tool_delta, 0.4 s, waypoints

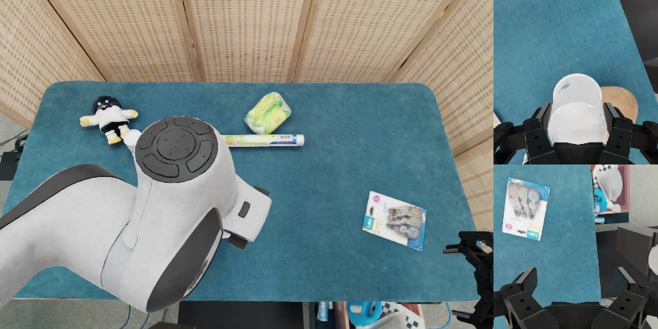R 341 463 -22, 0 100 1, -11 1 -99, 85. L -51 525 96, 2 100 0, -43 1 -90, 57. Camera 768, 0 93 37, 100 0 0

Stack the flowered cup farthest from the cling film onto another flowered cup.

R500500500 L337415503498498501500
